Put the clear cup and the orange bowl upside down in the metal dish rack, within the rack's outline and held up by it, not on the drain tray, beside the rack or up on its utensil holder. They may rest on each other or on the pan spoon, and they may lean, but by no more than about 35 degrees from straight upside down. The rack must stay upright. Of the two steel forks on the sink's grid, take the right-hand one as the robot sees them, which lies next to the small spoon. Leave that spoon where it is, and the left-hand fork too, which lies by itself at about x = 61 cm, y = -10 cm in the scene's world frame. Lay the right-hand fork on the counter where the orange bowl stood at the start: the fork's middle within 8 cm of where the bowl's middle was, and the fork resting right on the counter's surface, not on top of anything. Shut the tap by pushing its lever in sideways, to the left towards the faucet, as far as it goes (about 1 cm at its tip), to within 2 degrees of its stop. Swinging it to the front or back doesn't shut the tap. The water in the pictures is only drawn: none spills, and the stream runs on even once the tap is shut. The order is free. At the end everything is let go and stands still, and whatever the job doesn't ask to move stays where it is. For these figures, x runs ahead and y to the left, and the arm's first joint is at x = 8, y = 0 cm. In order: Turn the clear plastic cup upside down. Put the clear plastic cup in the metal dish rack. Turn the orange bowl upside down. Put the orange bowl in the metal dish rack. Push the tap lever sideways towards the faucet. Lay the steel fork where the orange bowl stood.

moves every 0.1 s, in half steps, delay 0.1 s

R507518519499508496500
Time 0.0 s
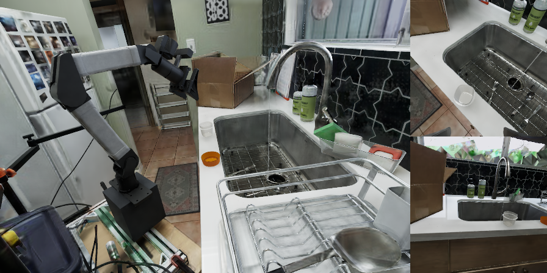C526 R474553453554564555573499431074

R514536538498514490500
R512564551498522488500
R505602546491528493500
R503610534489532496500
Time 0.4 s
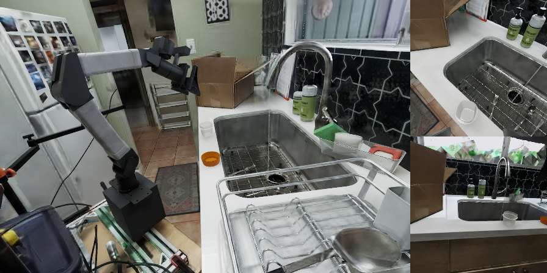C526 R476554463563554557569496428074

R497604531495536491500
R490596530500540486500
R486586516496534490500
R481592509498536490500
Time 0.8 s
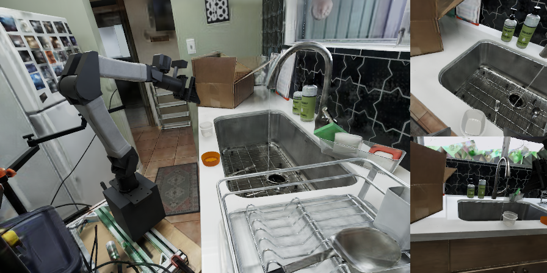C526 R474565473573546550559494420074

R479590509506540485500
R480578501502532490500
R478592491500532490500
R483590493507534483500
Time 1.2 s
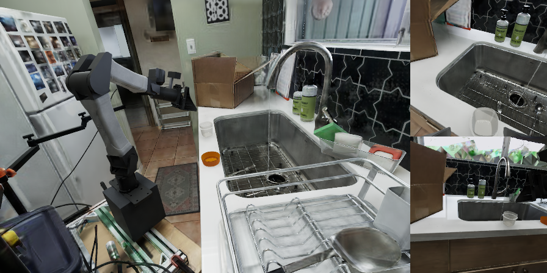C526 R471572477583536543547497412074

R476606492507532483500
R479620479500532484500
R491594467493526491500
R498580464491522491500
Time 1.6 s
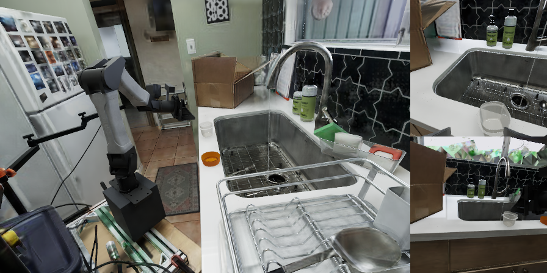C526 R468586480591524534535501406074

R501564469497520492500
R498570472493516493500
R495574470489512496500
R494558473490508498500
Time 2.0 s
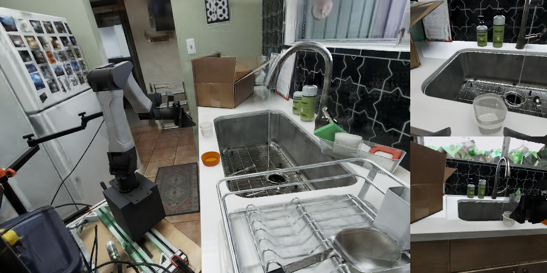C526 R469591479594519528528502404074

R494550473490506498500
R494546475490506498500
R494550475488506498500
R494552473488504498500
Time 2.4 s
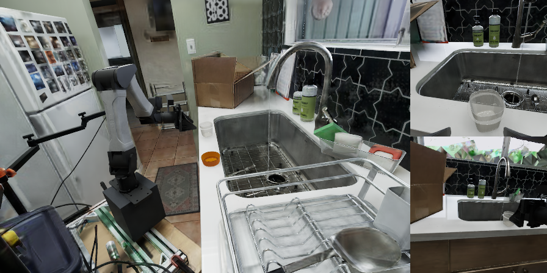C526 R470594478595518526525503403074

R492550475488504498500
R492550473486504498500
R492546475486504500500
R492538475486502500500
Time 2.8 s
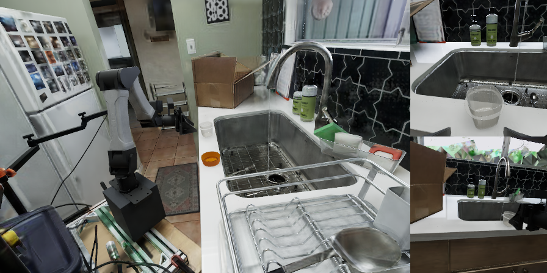C526 R470597478596516524523503403074

R492532477488502500500
R491532479488500500500
R491532479486500500500
R491532479486500500500
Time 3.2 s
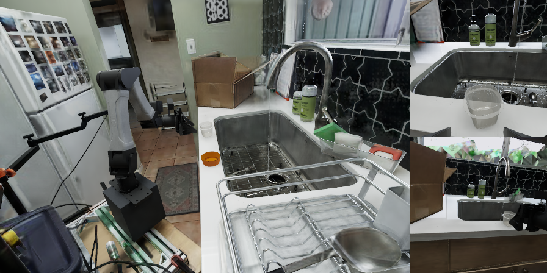C526 R470598477596516523523503403074

R493526483488500502500
R496514488494500501500
R497504496
R500502498
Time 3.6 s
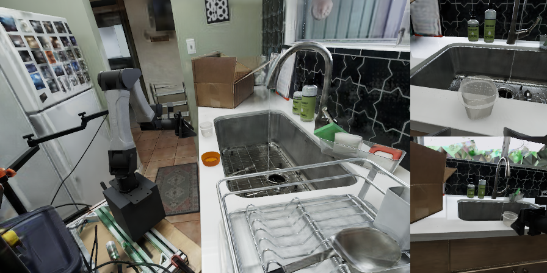C526 R469601475596518522523498403074

hold
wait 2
R511506504501504496500
R521512507501506494500
R536522509496510490500
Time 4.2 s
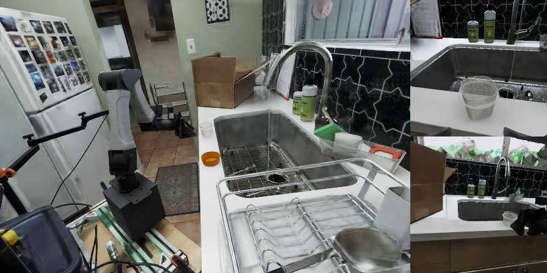C526 R469602476596516522523500403074

R547516513498512488500
R555508514500512488500
R554502510498510490500
R548500507497508492500
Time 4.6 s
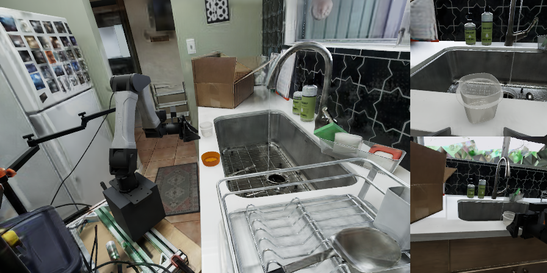C526 R475606477598511518518500402074

R533494507497506494500
R530492510
R528490512
R532490511
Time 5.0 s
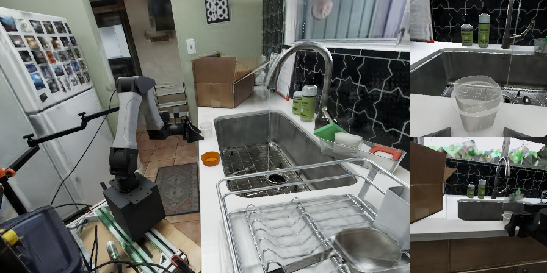C526 R478607477598509516516497401074

R532492511
R533492515
R531494517504500497500
R527494516
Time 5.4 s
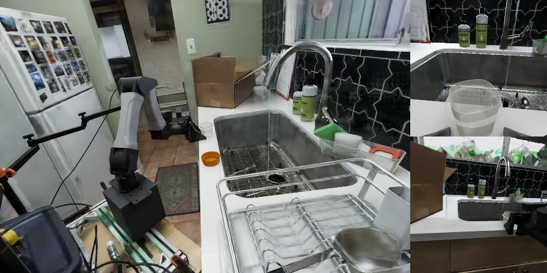C526 R482607477599508514514497401074

R518494513
R516492512
R516492512
R516492512
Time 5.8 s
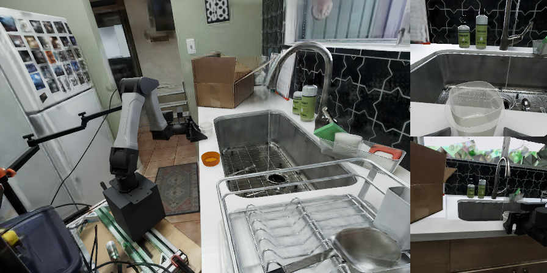C526 R482607477599508514514497401074

R516492512
R512494510
R505496507
R501500504
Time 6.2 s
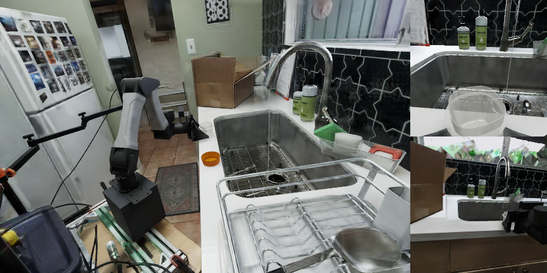C526 R484606478599507514514498401074

hold
hold
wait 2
R500500500500500500495
R500500500500500500495
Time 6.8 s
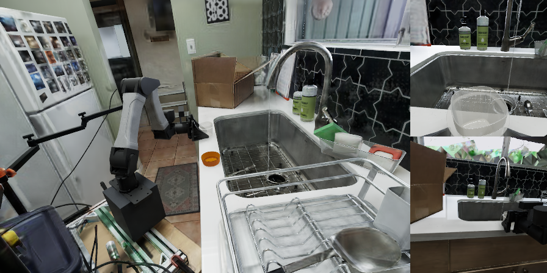C526 R484606478599507514515498401070

R500500500500500500490
R500500500500500500490
R500500500500500500490
R500500500500500500490
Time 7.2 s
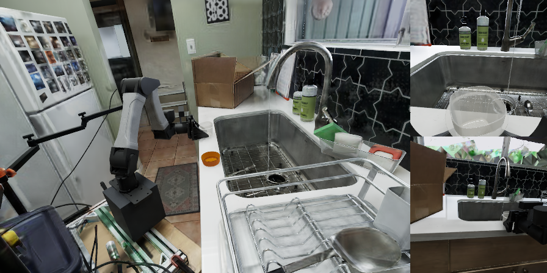C526 R484606478599507515515498401055

R500500500500500500495
R500500500500500500490
R500500500500500500495
R500500500500500500495
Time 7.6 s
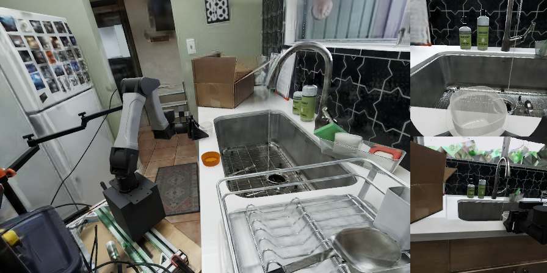C526 R484606479599508515515498401052

R500486500500500502495
R500474502499500506505
R503462504500502510500
R505452507506504511500
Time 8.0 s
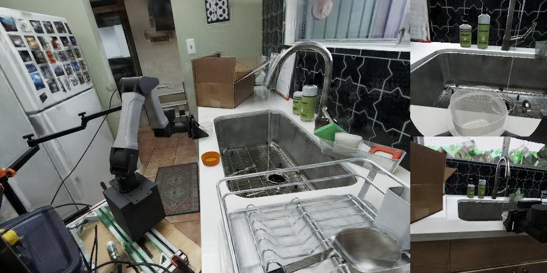C526 R484606479598512514515492401052

R508446511514508512500
R511442517520512511500
R513436518526514510500
R515432520530518508500
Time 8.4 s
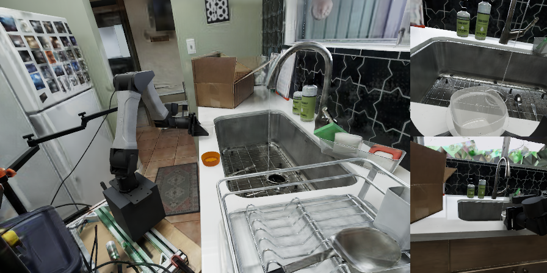C526 R485604478597523508512486402052

R514428514529520506500
R516428512531524503500
R515424504531526501500
R516420501530528499500
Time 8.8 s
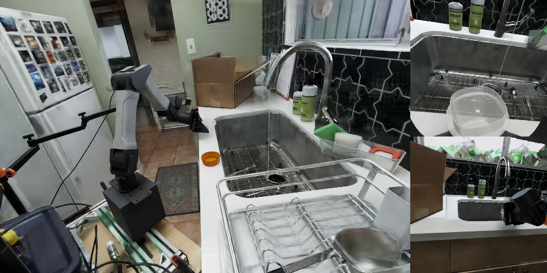C526 R486601478595532498503485401052

R515412496530528495500
R515406496529528493500
R513410494529526491500
R514416496529522489500
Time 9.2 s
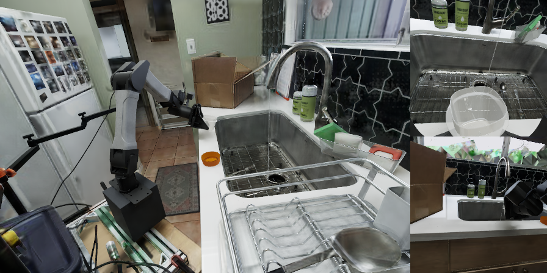C526 R487595476593535488493485401052

R510430500485502494500
R509442503439482501500
R507454503402466507500
R503478495374458512500
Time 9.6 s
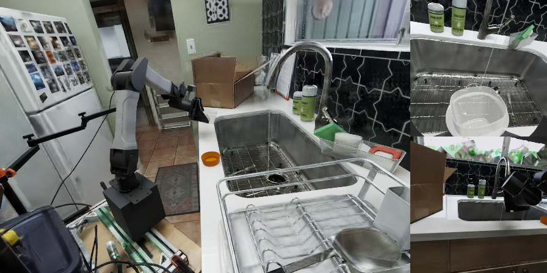C526 R489587477593533486500462408052

R498496488357452516500
R493494491349450520500
R491484497349448520500
R492476503353448519500
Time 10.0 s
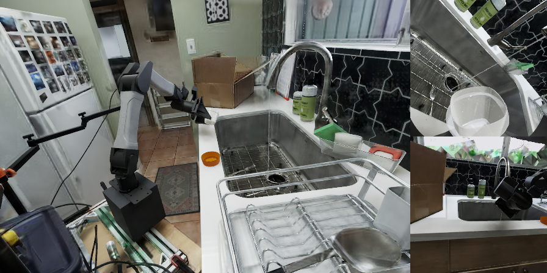C526 R490589475593534485523416450052

R494476503351448517500
R495476505351448517500
R495480505351448517500
R492486499347448518500
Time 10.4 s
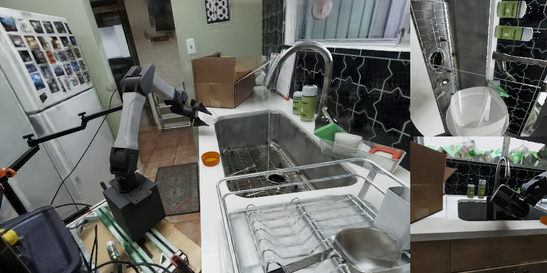C526 R490586476593534486536412531052

R490494498343448518500
R490494500341448521500
R490490504343448520500
R491482505347448518500
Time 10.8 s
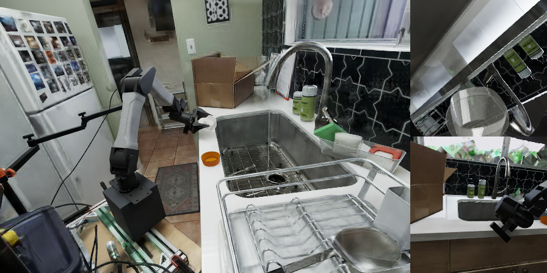C526 R490589475593534484530457585052

R489488508392462511500
R489486508436476504500
R491486507473488498500
R490486502487494496500
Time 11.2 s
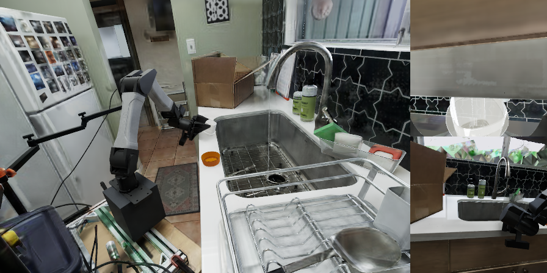C526 R490592476593534485517500599052

R490492498493496495500
R489498496495498495500
R487504494495498497500
R487510494495498497500
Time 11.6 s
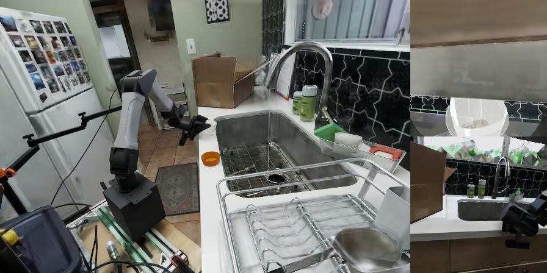C526 R490592477593534485516500599052

R487514494495500497500
R487516492493500497500
R487514492493500497500
R489506494495500497500
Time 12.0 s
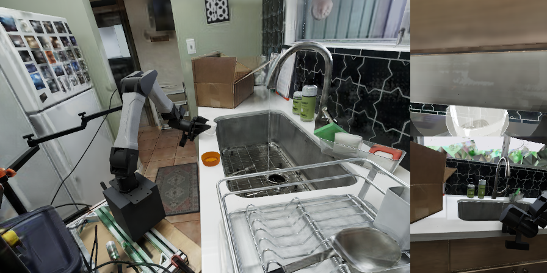C526 R490594476593533485516501599052

R487506494
R487506494
R489506494
R487506494
R489506494
R491506497
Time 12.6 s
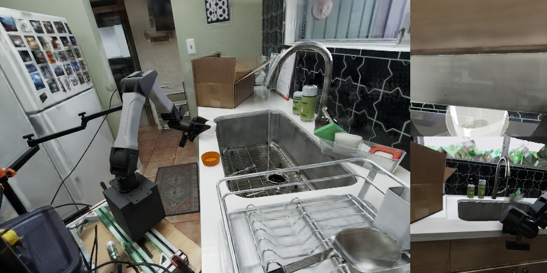C526 R489594476593532485516502599052

R496506499
R498506498
R500504500
R500504500
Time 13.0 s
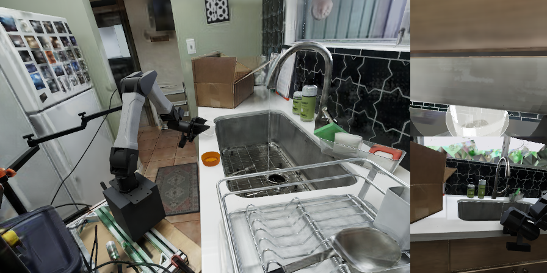C526 R489594476594531484516502599052

R500504500
R500504500
R500504502
R500504502
R500504502
R500504500
R500504502
R500504502500498502523
R500504502500498502523
R500500500500500500515
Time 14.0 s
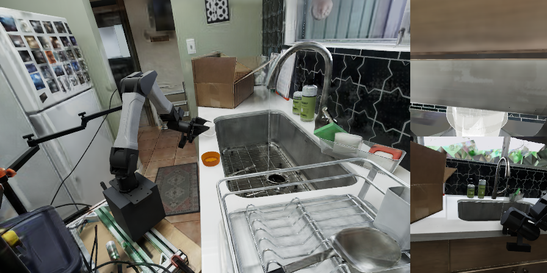C526 R489596476593533485515502599076

R502490502
R502486502
R502486502
R502486502
R488484504
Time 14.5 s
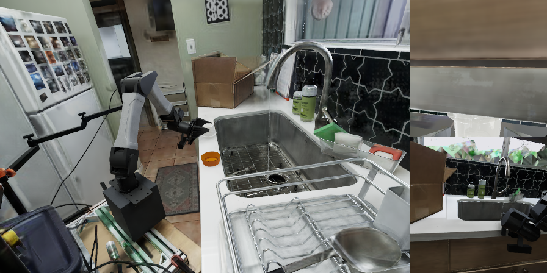C526 R489596476593533485515502599075

R473482506
R451484512505498505500
R438484516514496512500
R456486515520498509500
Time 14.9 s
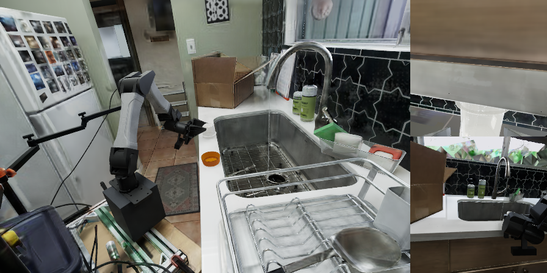C526 R482596475592535483513513598075

R462486514527500516500
R465482511525500520500
R461482512526500522500
R464476518527498520500
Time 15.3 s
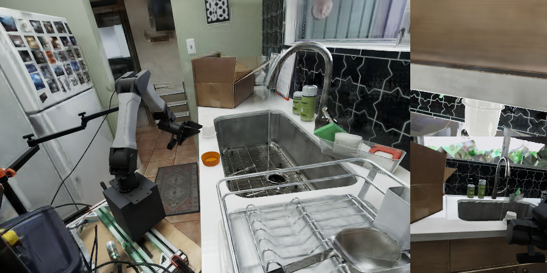C526 R475598475589543485511513599075

R476474518527500516500
R482474515523500515500
R481474511518500513500
R478474514518500513500
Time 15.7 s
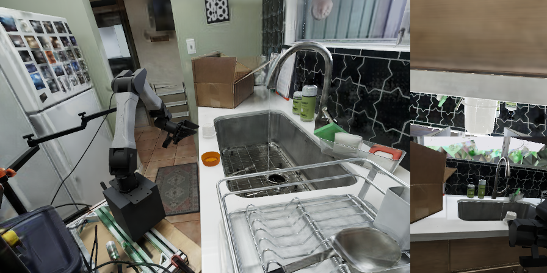C526 R472598476586549487509509599075

R478472516518500513500
R478472516520500513500
R482470513520500511500
R488470512555524504500
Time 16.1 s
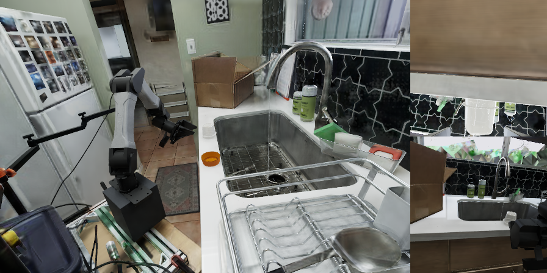C526 R469599477583554489508508599075

R492470511591550498500
R496474511620570491500
R495486507632580490500
R495504497632586491500
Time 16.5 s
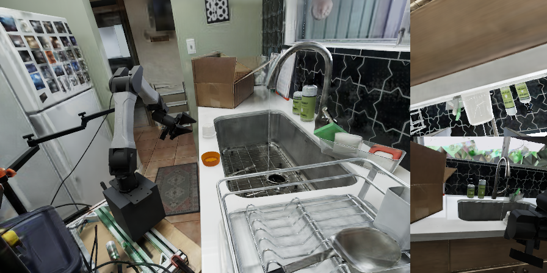C526 R468593479583555493536456582075

R496512490633588493500
R497510494637590493500
R501508494637592493500
R503508495637592493500
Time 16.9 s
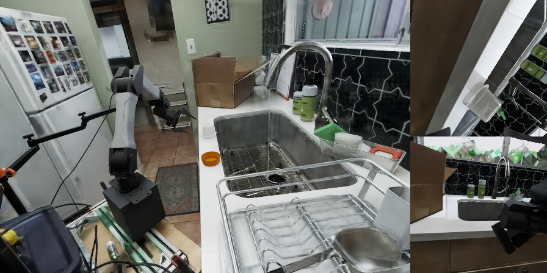C526 R468594478583555493555419521075

R502506498637592493500
R500500502638592491500
R499486508642592490500
R500474512646592487500
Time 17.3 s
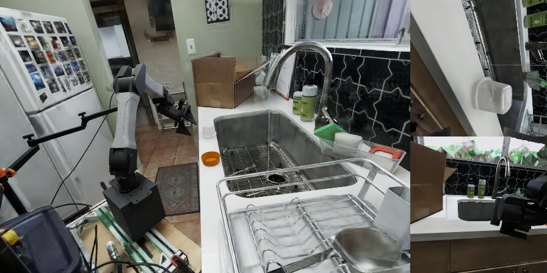C526 R467599477583556490547423457075

R501472508646592487500
R501480504644592488500
R501486504642592490500
R501486504604566494500
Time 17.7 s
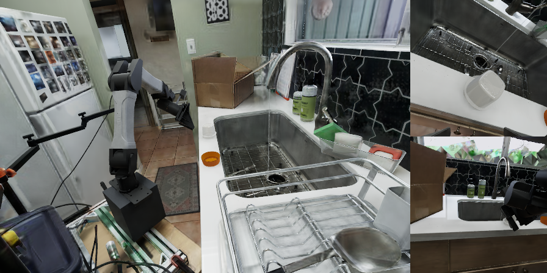C526 R467597477583555491511469405075

R503482508568542497500
R505480505538522500500
R504482501524512500500
R504480497516508501500
